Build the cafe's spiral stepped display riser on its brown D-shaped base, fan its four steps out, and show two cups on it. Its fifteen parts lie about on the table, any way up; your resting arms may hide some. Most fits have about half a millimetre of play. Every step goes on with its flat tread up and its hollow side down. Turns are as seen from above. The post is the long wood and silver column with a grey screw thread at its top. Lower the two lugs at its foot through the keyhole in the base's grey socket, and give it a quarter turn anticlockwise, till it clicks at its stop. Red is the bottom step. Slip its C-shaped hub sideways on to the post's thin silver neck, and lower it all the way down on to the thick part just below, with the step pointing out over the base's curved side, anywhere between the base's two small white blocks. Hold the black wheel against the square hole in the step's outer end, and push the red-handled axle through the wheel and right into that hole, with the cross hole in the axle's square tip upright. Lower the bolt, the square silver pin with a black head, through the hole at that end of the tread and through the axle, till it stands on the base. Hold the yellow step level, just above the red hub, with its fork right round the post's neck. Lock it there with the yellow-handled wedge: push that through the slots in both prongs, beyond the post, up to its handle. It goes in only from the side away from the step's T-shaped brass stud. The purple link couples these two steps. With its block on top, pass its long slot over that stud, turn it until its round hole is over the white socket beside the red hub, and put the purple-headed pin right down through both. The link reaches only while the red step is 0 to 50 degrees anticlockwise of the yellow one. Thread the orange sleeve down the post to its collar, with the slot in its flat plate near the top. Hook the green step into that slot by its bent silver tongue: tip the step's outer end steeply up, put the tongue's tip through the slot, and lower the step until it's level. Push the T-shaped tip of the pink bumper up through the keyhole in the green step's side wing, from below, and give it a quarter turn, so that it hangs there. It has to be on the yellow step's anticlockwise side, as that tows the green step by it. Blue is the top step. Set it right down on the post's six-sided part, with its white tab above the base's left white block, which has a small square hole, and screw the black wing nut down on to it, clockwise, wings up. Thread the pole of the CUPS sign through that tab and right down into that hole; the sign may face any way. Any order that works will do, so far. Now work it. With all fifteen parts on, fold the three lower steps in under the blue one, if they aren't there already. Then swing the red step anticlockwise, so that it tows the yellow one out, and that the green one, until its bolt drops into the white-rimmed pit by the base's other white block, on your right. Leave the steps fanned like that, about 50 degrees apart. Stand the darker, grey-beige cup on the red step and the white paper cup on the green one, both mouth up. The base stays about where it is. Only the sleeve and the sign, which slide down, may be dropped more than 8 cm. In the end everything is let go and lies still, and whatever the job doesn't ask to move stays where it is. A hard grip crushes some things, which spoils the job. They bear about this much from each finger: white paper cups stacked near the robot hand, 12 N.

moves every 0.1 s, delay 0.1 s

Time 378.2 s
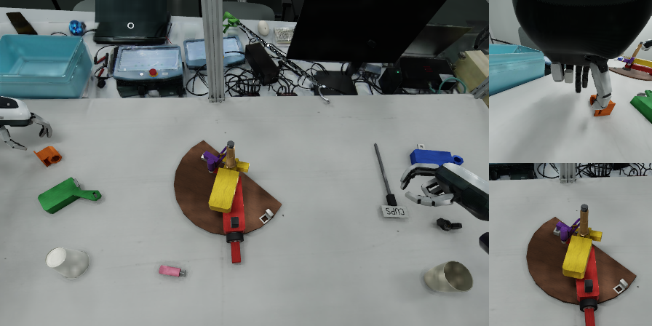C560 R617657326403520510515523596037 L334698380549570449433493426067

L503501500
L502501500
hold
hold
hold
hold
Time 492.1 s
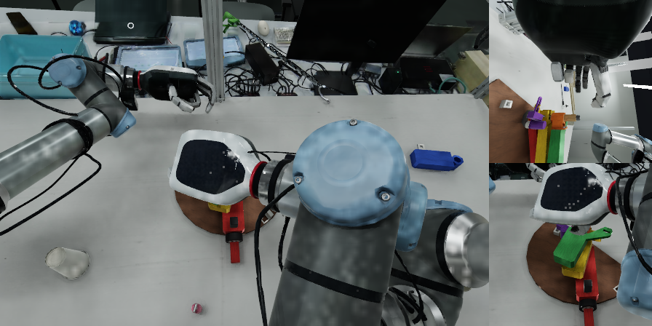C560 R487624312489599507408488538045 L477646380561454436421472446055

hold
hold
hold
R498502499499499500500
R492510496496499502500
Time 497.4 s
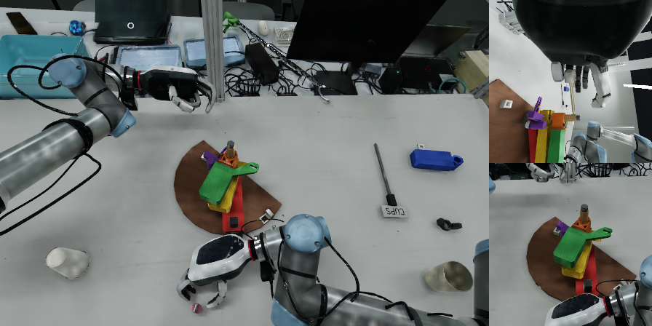C560 R483702263479550416403501525045 L477646380561454436421472446056

R500503498
R500502499
R500502499
R500502498
R500502498
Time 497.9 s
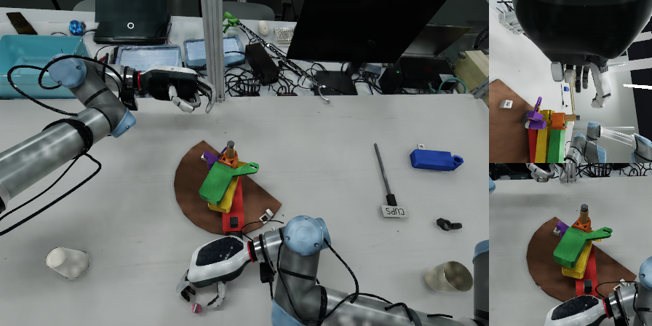C560 R483703262479550416403501525045 L477646380561454436421472446056

R500502498
R500502498
R500503498
R500503498
R501503498
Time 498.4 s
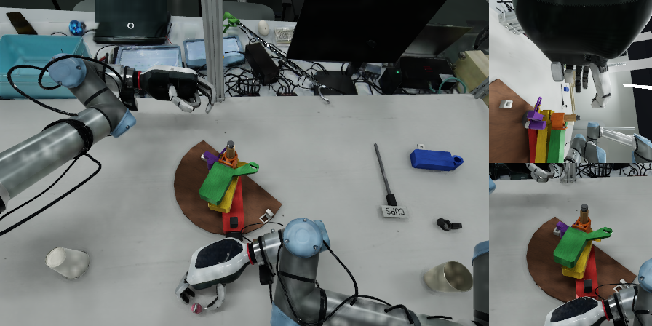C560 R482703261479550416403501525045 L477646380561454436421472446056

R500502498
R500502498
R500501498
R500501499
R500501499501500500488
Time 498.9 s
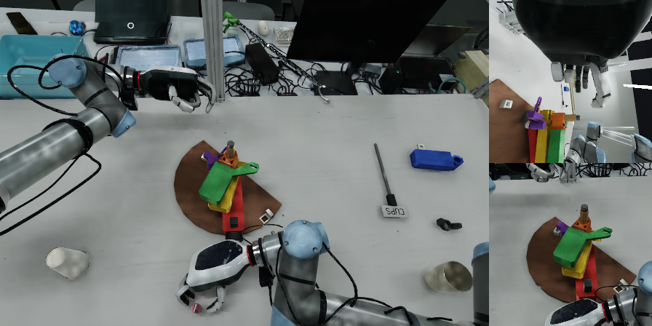C560 R482704260479550416403501525045 L477646380561454436421472446056

R500502498501500500488
R499502498
R500502498
R500501498
R499502498
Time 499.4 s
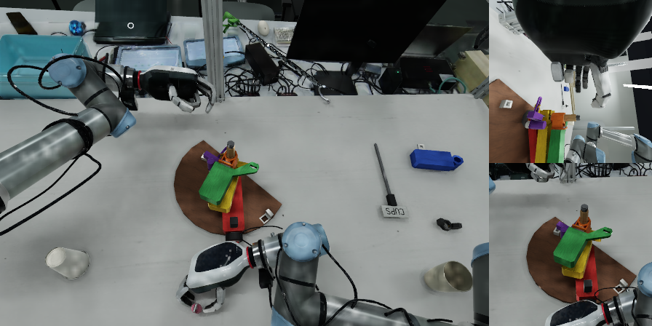C560 R482705259479550416403500525032 L477646380561454436421472446056

hold
hold
hold
hold
R500499500500500501470
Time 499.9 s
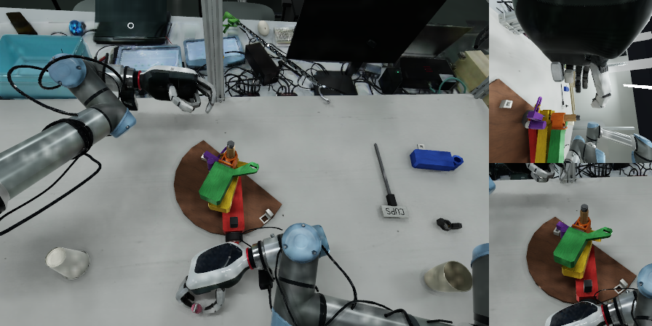C560 R482705259479550416403501525032 L477646380561454436421472446056

R500499500500500501470
R500500500500500500484
R500500500500500500484
R500500500500500500484
hold
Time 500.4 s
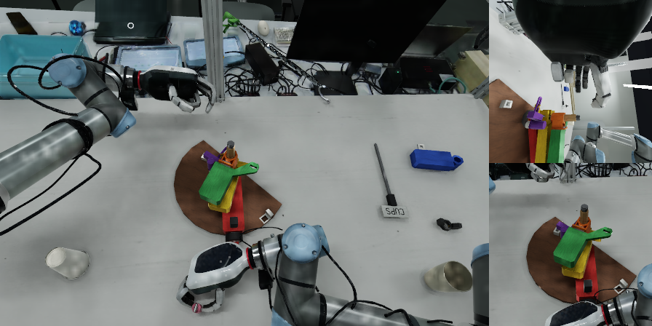C560 R482705259479550416403500525021 L477646380561454436421472446056

hold
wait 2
L505483488505496496500
L511465475511493492500
L515452463516490489500
L515455464516489489500
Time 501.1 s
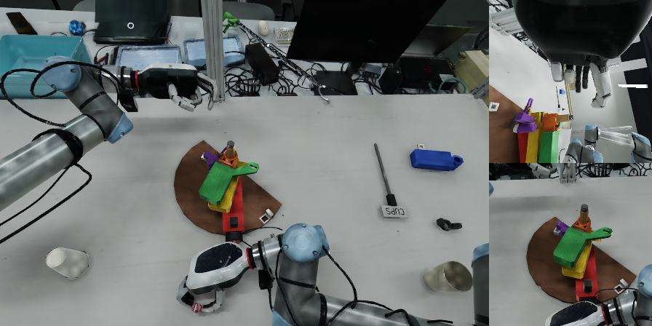C560 R482705259478550416403500525021 L480638375561455435423482439056

L516454464516489489500
L515454465515489488500
L515454465515490489500
L516454465516490488500
L511471477510493493500
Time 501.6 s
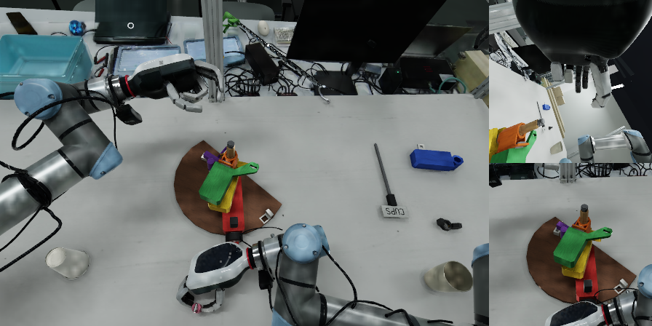C560 R482705259478550416403500525021 L487617359565460435433512426056

L505488490504497497500
hold
hold
hold
L502501499501499499500
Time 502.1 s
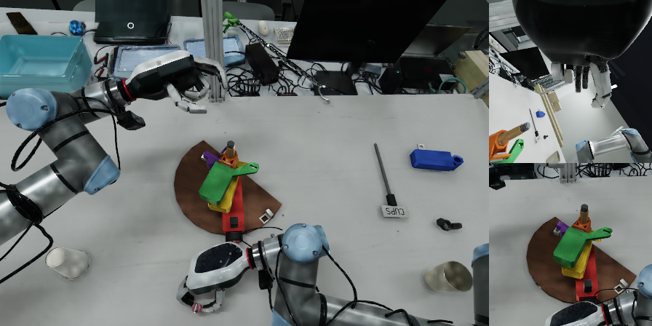C560 R482705259478550416403500525021 L489612355566461435437519425056

L509504493503497498500
L520508483506493496500
L530513473509490495500
L535517467510486494500
L535520463511482494500
L532522459510479496500
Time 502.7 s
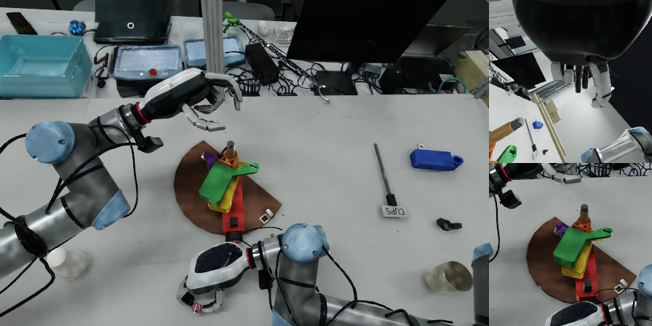C560 R482705259478550416403500525021 L499616346572464441450532420056

L526524459508477498500
L518526459506476501500
L510528461504475504500
L502528464502476507500
L496528467501478508500
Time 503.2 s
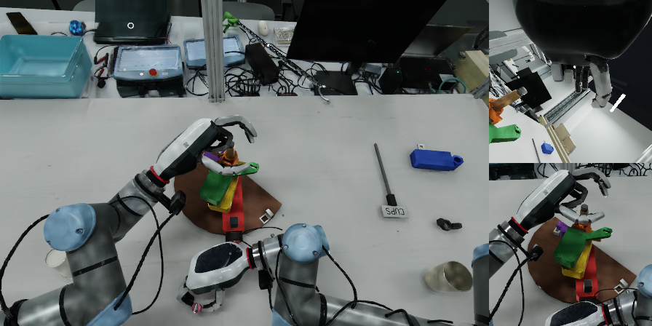C560 R482705259478550416403500525021 L508626328589469467482542411056

L492525472500482508500
L491521478499486507500
L494513486499492505500
L497507493499497502500
L499502497
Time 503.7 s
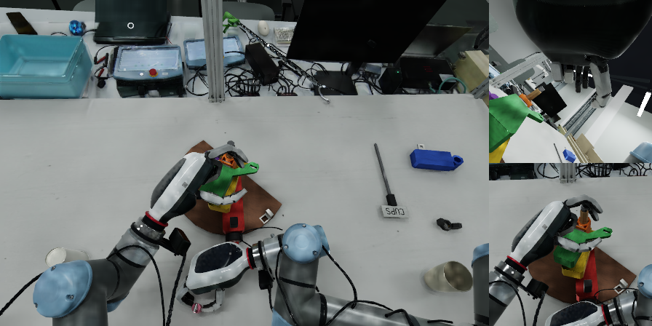C560 R482705259478550416403500525021 L505635319597479489498541409056

hold
hold
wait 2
R500486500
R500472500
R507458502499504499490
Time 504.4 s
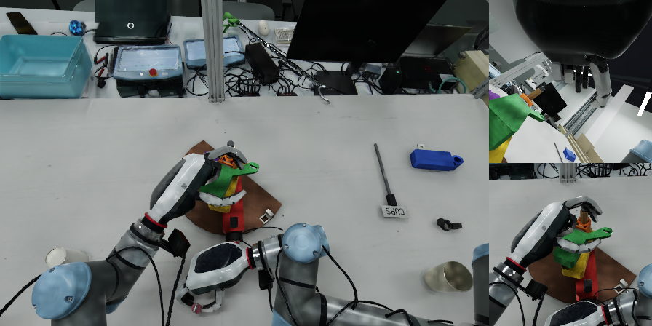C560 R482703258479550416403500525021 L505635318597479489498541409056

R514455505498508498490
R525453508496514496490
R530454510495517495490
R535455511495519495490
R534456509495519495490
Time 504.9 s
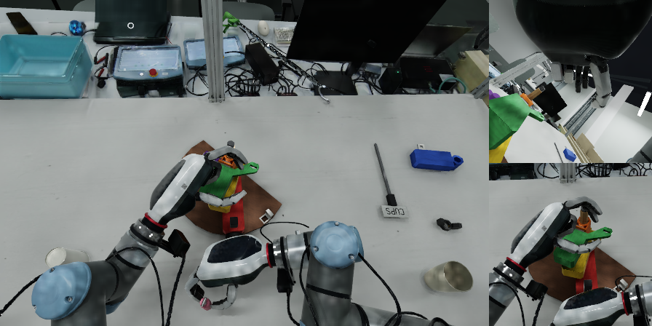C560 R491682261467547418409506541021 L505635318597479489498541409056

R535456508495519495490
R534456509494520495490
R535455509495520495490
R534455509495519495490
R534455508495519495490
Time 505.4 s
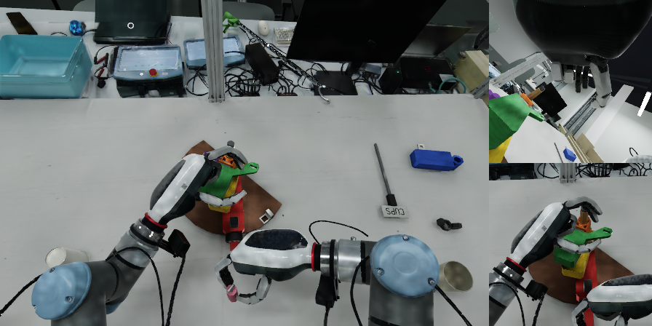C560 R506662265447544428426517565021 L505635318597479489498541409056

R534456509494519495490
R534455508495519495490
R534455509495519495490
R521470505497512497490
R508487503498506499490
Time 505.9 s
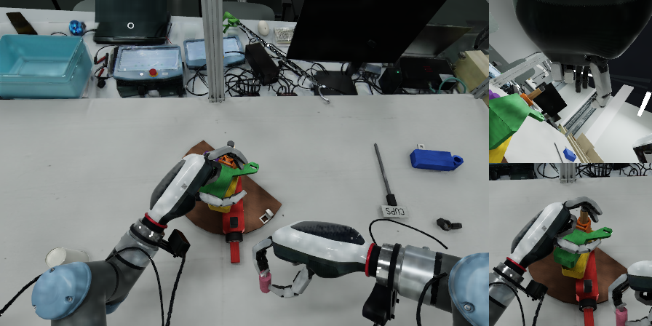C560 R522643268431544442450528582021 L505635318597479489498541409056

hold
hold
hold
R498504506500502500490
R496516521500508498490
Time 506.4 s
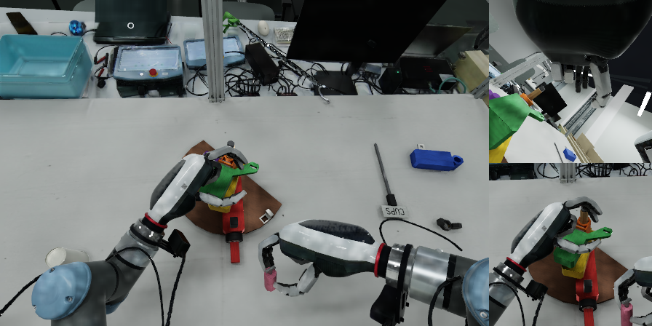C560 R523641269430544444452529583021 L505635318597479489498541409056

R493533544500517497490
R494548566502526495490
R499558580504531496490
R507561588507534496490
R517559591510535498490
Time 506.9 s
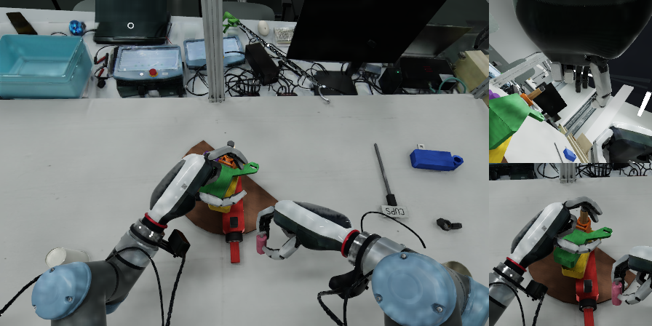C560 R521660293418550471483528594021 L505635318597479489498541409056

R524551588514534498490
R529541580517530499490
R531529568518525500490
R529519553517519501490
R523510538514514501490
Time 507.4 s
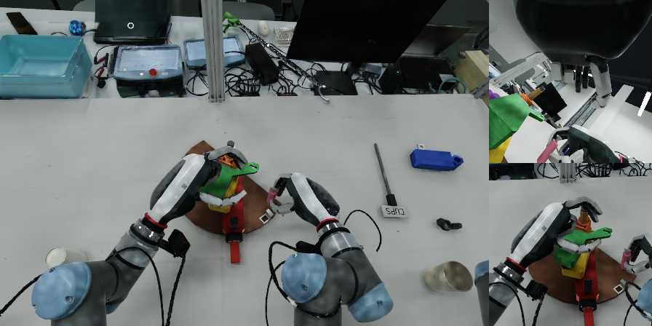C560 R533680329417551523530506595021 L505635318597479489498541409056

R514505522509508500490
R505501510504504500490
R501500502
hold
hold
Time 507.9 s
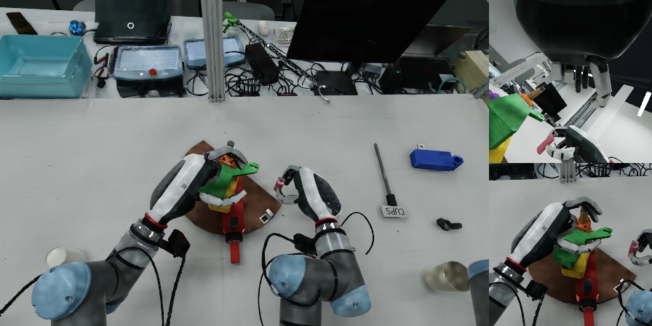C560 R538682337420548536540496592021 L505635318597479489498541409056

hold
R495502502
R491504504
R488506506
R489505506
R490505506
R491504505
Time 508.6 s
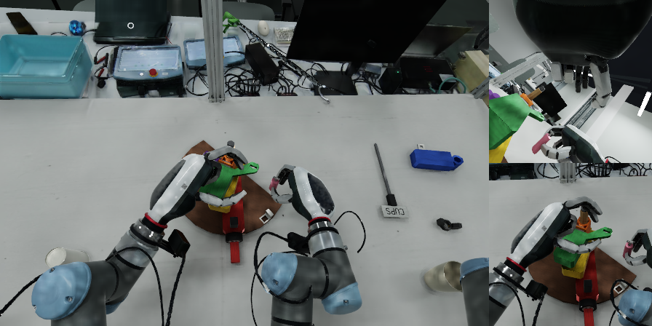C560 R534684339420548536540496592021 L505635318597479489498541409056

R493504505
R493503504
R494503504
R495502503
R496501503
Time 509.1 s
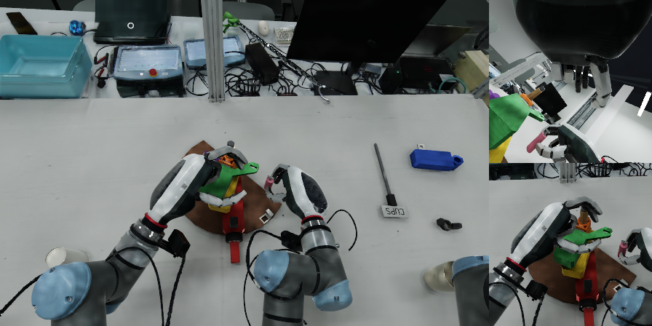C560 R531685340420548536540496592021 L505635318597479489498541409056

R496500503
R495500504
R496500504
R496500504
R497500503
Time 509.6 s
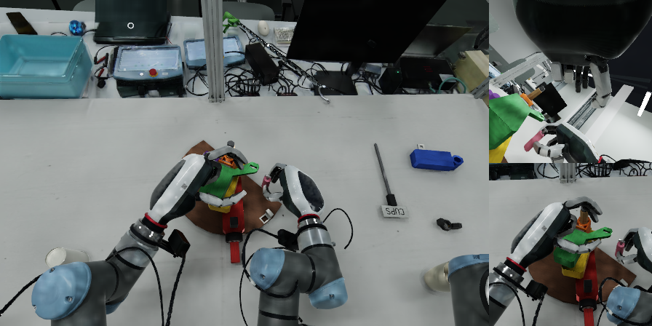C560 R529686341420548536540496592021 L505635318597479489498541409056

R496500503
R497500502
R497499502
R498499502
R497500503
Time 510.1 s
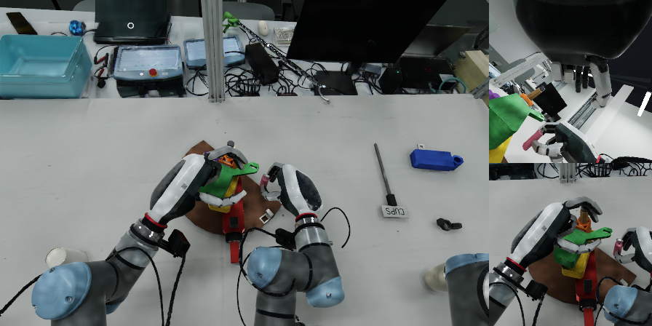C560 R527686341420548536540496592021 L505635318597479489498541409056

R498500503
R498500503
R498499502
R497500503
R497500502
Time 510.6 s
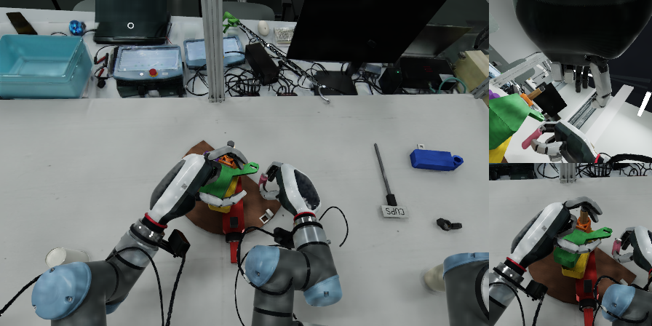C560 R526686342420548536540496592021 L505635318597479489498541409056

R498500503
R498499502
R499500502
hold
hold
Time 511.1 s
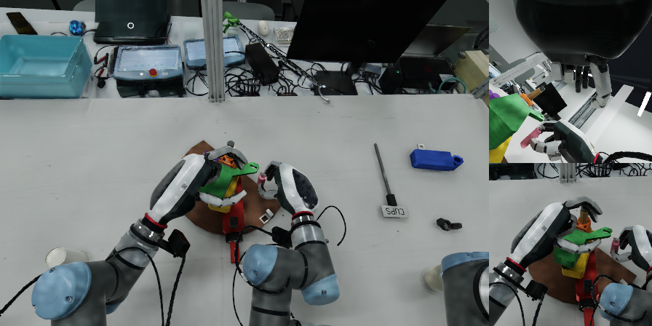C560 R525686342420548536540496592021 L505635318597479489498541409056

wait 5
R499500500
R498499501
R497499501
R497499501
R498500501
R498500501
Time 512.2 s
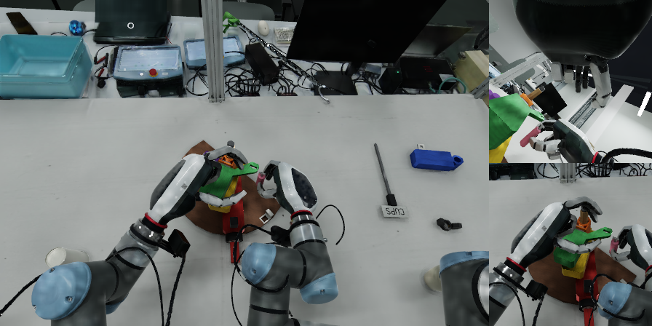C560 R525685343420548537540496592021 L505635318597479489498541409056

R498500501
R497500501
R497500501
R497500501
R498500501
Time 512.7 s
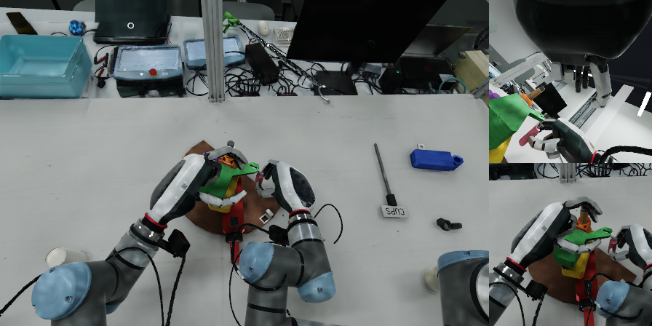C560 R524685344420548537540496592021 L505635318597479489498541409056

R498500501
R498500501
R497500501
R497500501
R497500501
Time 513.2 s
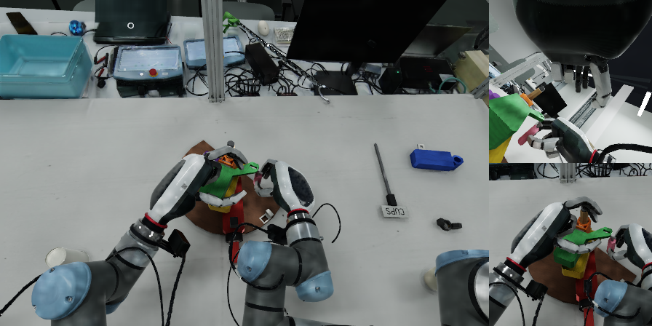C560 R523686344420548537540496592021 L505635318597479489498541409056

R497500501
R498499501
R498499501
R498500501
R497500501
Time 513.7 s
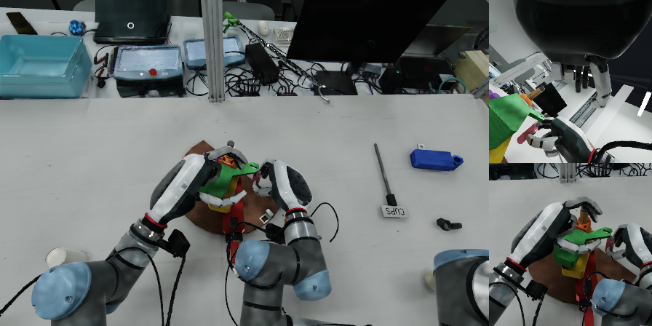C560 R521685344420548537540496592021 L505635318597479489498541409056

R497500501
R497499501
R498500501
R498500501
R498500501
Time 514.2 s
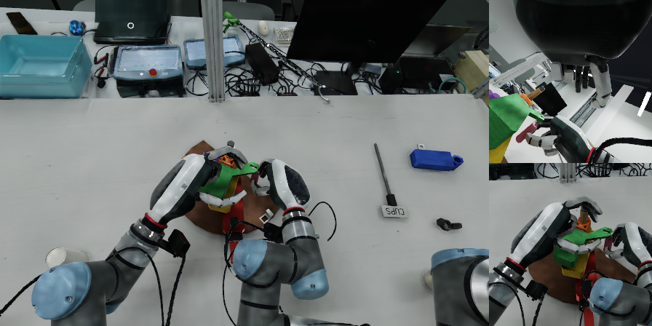C560 R520685345420548537540496592021 L505635318597479489498541409056

R497499501
R497500501
R497500501
R498500501
R498499501
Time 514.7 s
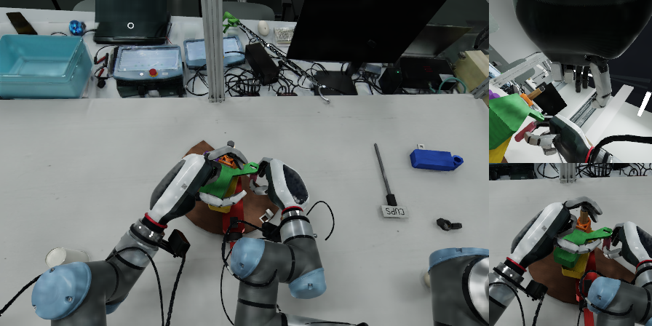C560 R519685345420548537540496592021 L505635318597479489498541409056

R497500501
R497500501500500499490
R497500501
R498499500
R499499500
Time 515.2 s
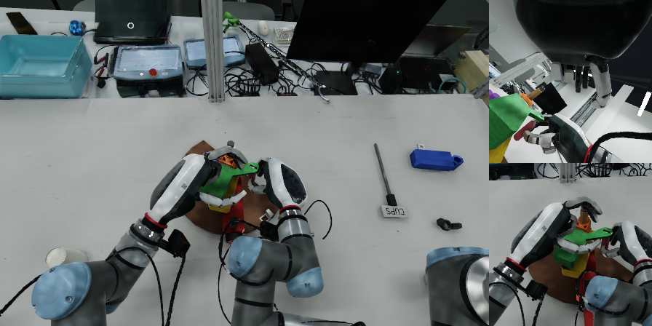C560 R518685346421548537540496592021 L505635318597479489498541409056

R500498500
R500497500
R500496500
R500496500
R500497499
R500498499
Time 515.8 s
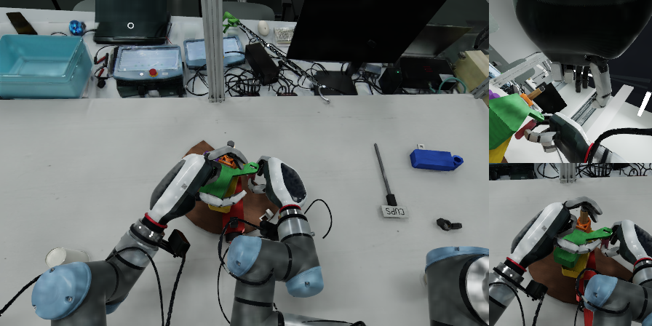C560 R518684346421549537540496592021 L505635318597479489498541409056

R500498500500497500490
R500497500500495500490
R500497500500493500490
R501499500500495499490
R501499500500501500490
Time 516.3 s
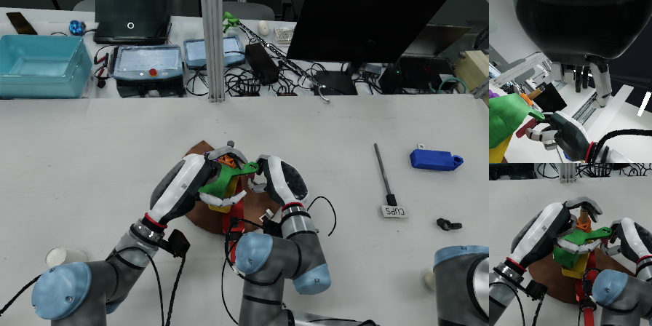C560 R517683346419549532534496594021 L505635318597479489498541409056

R502498499500507500490
R501498499501508500490
R499498498500508500490
R499499498500508499490
R499498498499503499490
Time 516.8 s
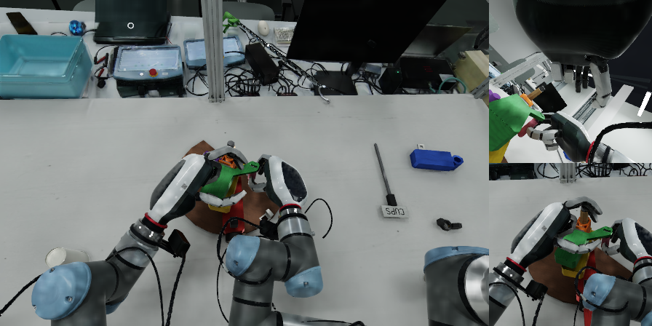C560 R518682346422549539542496590021 L505635318597479489498541409056

R499498499500495498490
R500497499499490498490
R503498500499491498490
R503498499499493498490
R501499499500500499490
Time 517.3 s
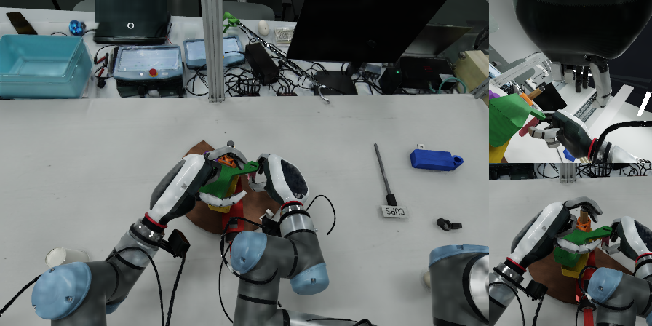C560 R518681346421551533536496593021 L505635318597479489498541409057

R500500500500500500490
hold
hold
hold
hold
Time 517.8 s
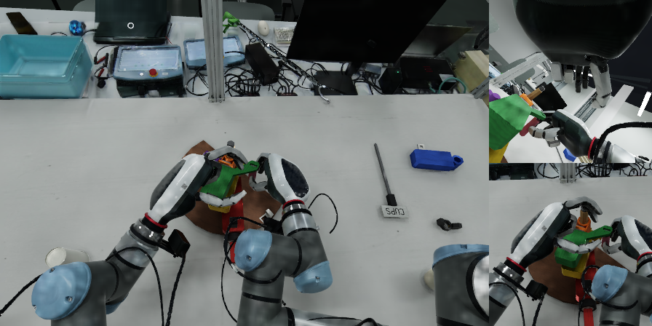C560 R518681346421551532535496594021 L505635318597479489498541409057

hold
hold
R500500499500501499490
R501500499500504499490
R501500500500506500490
R500500500500507500490
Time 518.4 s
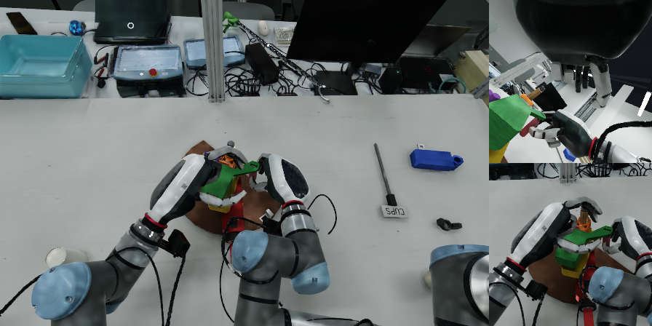C560 R519681346422552534537495593021 L505635318597479489498541409057

R499498500500504500490
R499497500
R500497501
R501497501
R501497501
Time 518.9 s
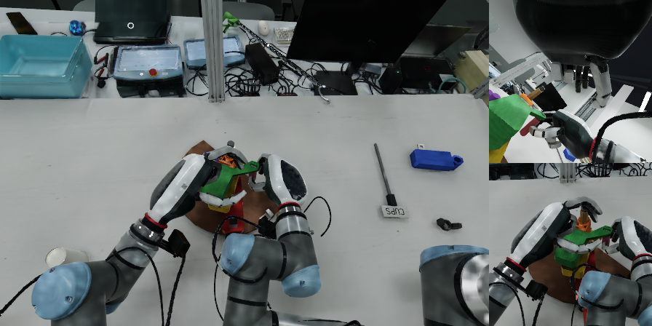C560 R518681345423552538542495591021 L505635318597479489498541409057

R501497501
R502497501
R501497502
R501498502
R502500502
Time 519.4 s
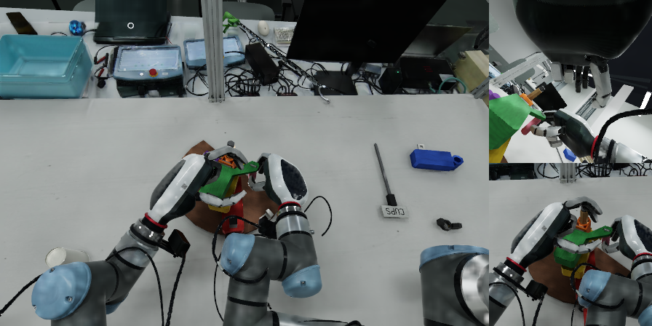C560 R518679345423552538542495591021 L505635318597479489498541409057

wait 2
R501500501
R501500500
R500499499
R500498499
R500497499
R499497499
R500497500
R500497500
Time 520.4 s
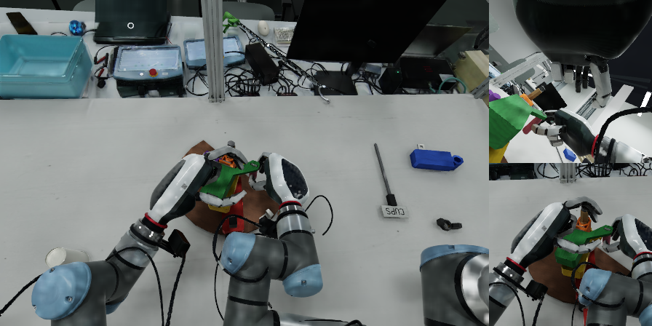C560 R518679346424552538542495591021 L505635318597479489498541409057

R499496500
R500497500
R500498500
hold
hold
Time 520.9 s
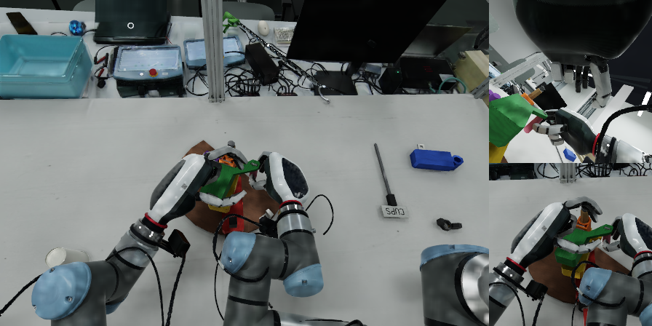C560 R518678346424552538542495591021 L505635318597479489498541409057

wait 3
R500499500
R500498500
R500497500
R500497500
R500497500
R500497500
R500498500
